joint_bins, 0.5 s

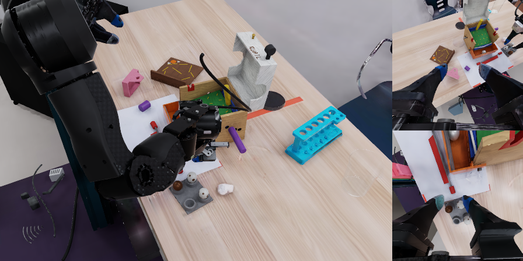R joints 15 39 -45 87 33 41 -53, 206 -105 60, -3 38 -92, 95 -29 -15, 38. L joints 67 -29 -35 128 -35 -29 14, 172 212 220, 74 -36 -57, -44 -90 1, 66. Camera -18 -644 771, 29 62 -73, 91 -43 0

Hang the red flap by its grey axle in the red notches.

146 138 83 144 93 130 141 106 128 128 128 128 128 128 128 183
